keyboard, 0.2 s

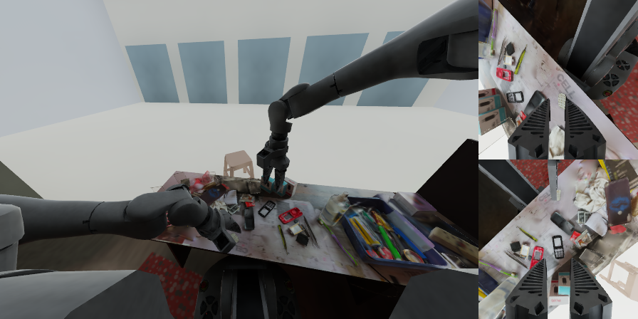R 142 445 468, 0 100 0, -63 0 78, 59. L -29 572 311, 35 90 27, -73 44 -52, 37. Base. Camera 608, -1 54 84, 100 2 0

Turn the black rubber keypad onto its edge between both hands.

L> z4
